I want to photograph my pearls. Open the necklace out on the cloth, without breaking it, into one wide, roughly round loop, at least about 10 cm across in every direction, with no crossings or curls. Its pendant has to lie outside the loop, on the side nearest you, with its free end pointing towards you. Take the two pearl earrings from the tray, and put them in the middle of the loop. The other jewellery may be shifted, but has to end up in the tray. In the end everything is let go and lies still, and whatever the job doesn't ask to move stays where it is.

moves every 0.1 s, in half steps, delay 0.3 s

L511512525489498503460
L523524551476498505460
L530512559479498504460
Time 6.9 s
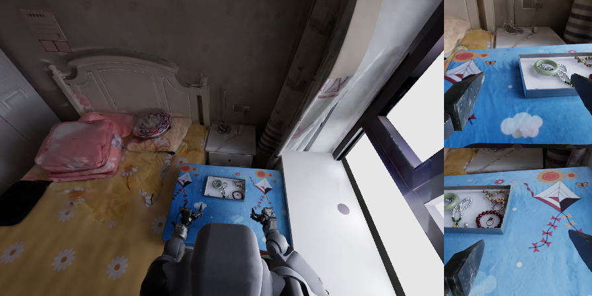C550 R560778361493558581600504506089e620740225 L459776370523525594597500476088e419757214

L529510561480498502467e497552607
L531520562476498505479e496548621
L529516561478498506489
L531516562479498504500
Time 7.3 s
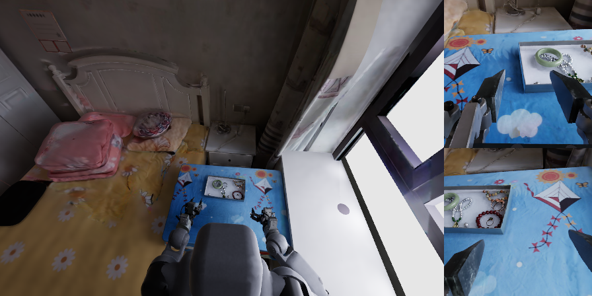C550 R560778361493558581600504506089e620740225 L463781378520540589598499478044e420763226

L528524563475502511500e359440712
L527520560478502510500e418442686
L523516563481500509500
L527522565477498507500
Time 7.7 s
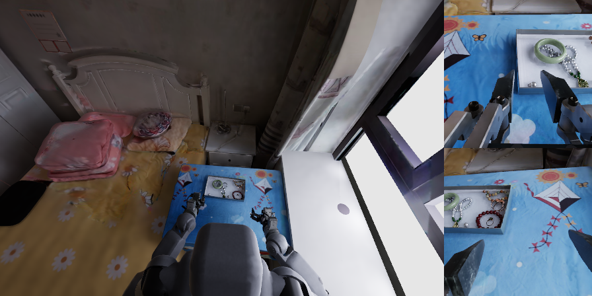C550 R560778361493558581600504506089e620740225 L470787391517559579598497481028e404764261

L522520564479498508500e500444642
L519518567479498508500e510438633
L519524567474496508500
L517518566477496507500
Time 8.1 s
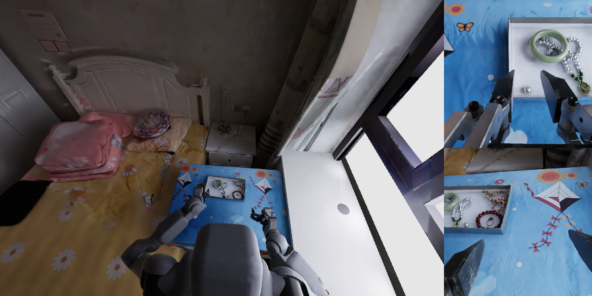C550 R560778361493558581600504506089e620740225 L475791401515570570598498482028e397755289

L518520564479498508500e534428608
L513522561479496508500e535420602
L510516557482496508500
L502512543487496506500
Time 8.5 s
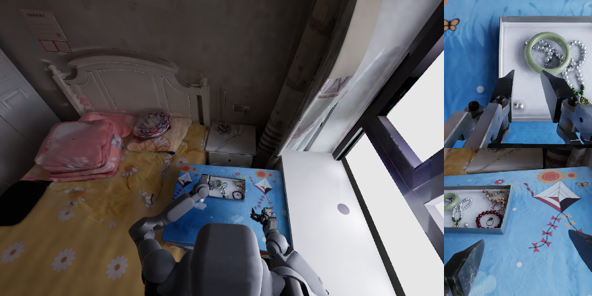C550 R560778361493558581600504506089e620740225 L481797413511583554599498483028e403742315

L502518529491498504500e522460538
L500522519494500503500e514464531
L500520516495498504500
L502518513495498501500
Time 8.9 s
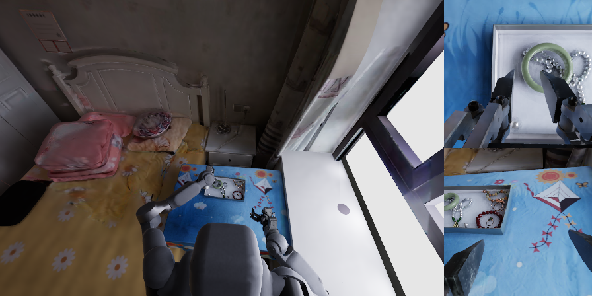C550 R560778361493558581600504506089e620740225 L484800421507589546599499485028e409732328

L503514511e509470519
L498512511497500501500e505460524
L495510513498500503500
L499512509
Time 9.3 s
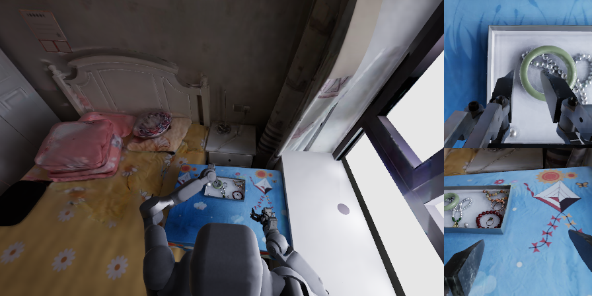C550 R560778361493558581600504506089e620740225 L485804423506590542599500486028e412728332

L503510506497500501500
L501506503e505472515
Le502472513
L492498505
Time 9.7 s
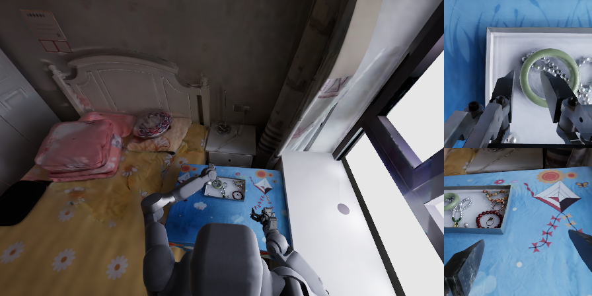C550 R560778361493558581600504506089e620740225 L485806425505591541599500486028e414723335

L496498502
hold
hold
hold
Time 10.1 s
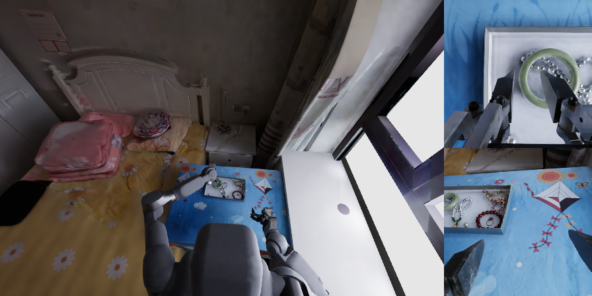C550 R560778361493558581600504506089e620740225 L485806425505591540599500486028e414721336

hold
L497522498
L495544492
L494552490
L500542493e508486510
L501532498e510476515
L496526502
L497516501499500502471
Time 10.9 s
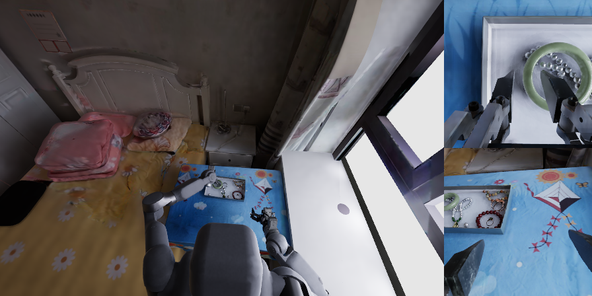C550 R560778361493558581600504506089e620740225 L485813424506591540599500486028e415722336

L501506498500500500471
L501502498500500500481
L501502498500500500488
L501502498500500500488
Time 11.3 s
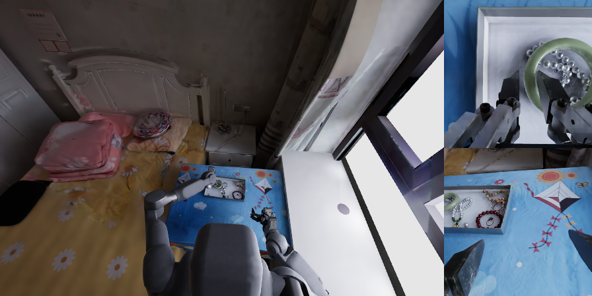C550 R560778361493558581600504506089e620740225 L484817425505591540599501486015e416720337

L501502498500500500488
L503488499
L503474499
L503462502e494462510
L502460504e495456513
L500474504
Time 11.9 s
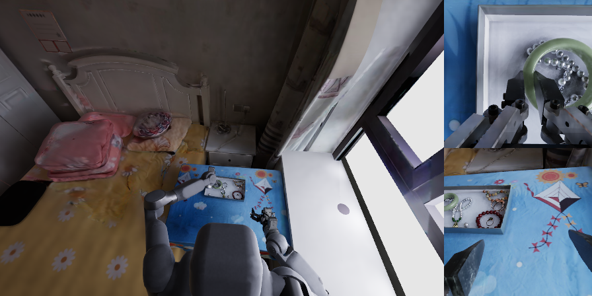C550 R560778361493558581600504506089e620740225 L484816424505591540599501486012e415719338

L501492503
hold
hold
hold
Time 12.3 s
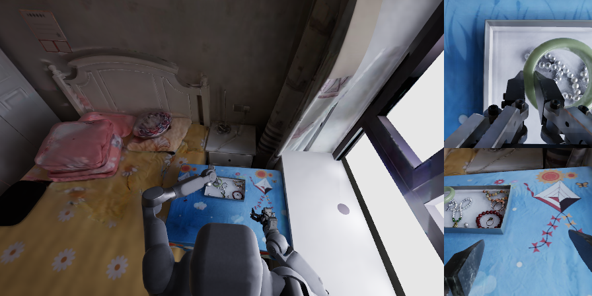C550 R560778361493558581600504506089e619740226 L484810425505591540599501486012e414713339

hold
R476512516489500498460 L498500503500508500490
R456524532479500499460 L493498508500518500490
R437514549480500502460e496546649 L483496513500520500490
R439514552479500499468e517510672 L481496517500520500490e495456509
R443514553478498494480 L482498515499520502490e499448513
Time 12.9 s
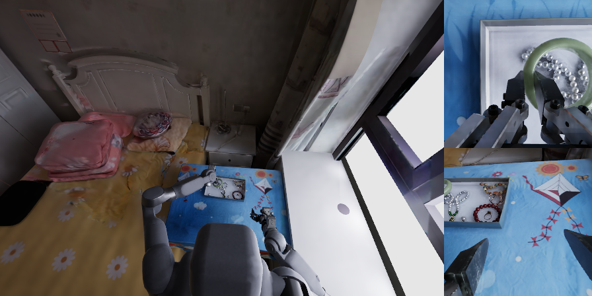C550 R558781362494564577600503505071e618744231 L485811425507591540598500481012e414712339

R443514553480498495489 L478496517502520504490
R438514554480498498500e473498644 L482496515501522503490
R440518551479500497500e464490636 L482500510499522502490e504462509
R445518551479500497500 L479496516502520501490e507454511
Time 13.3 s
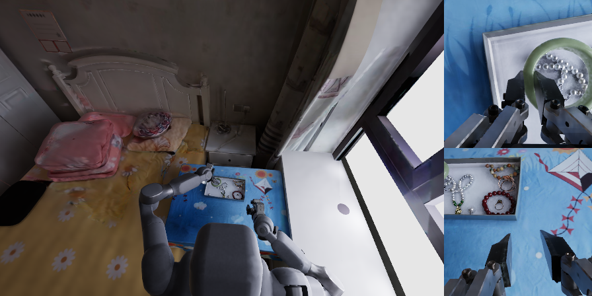C550 R545787370495578563600504504030e615750264 L482810428514591538594500465012e413705340

R441520549478500498500 L478494517502520504490
R441522549476500497500e446480612 L481498517501520503490
R443522550476500497500e459448620 L485498514500520500490
R449520551477500496500 L487498511500510500490e516468509
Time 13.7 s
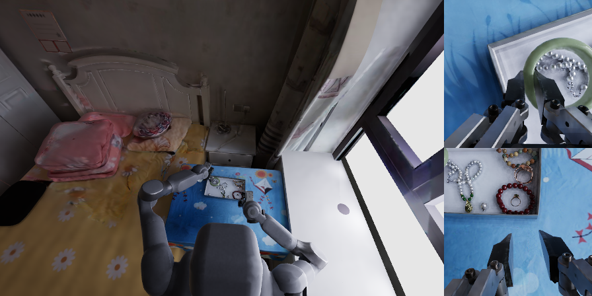C550 R535792377496586551600503503030e608749286 L481810429520591536588500452012e413699342

R452522550478500494500 L491496507e519464511
R447522547477500496500e440442594 L495496504
R448522548477502496500e432444588 L495500501
R454520547480502495500
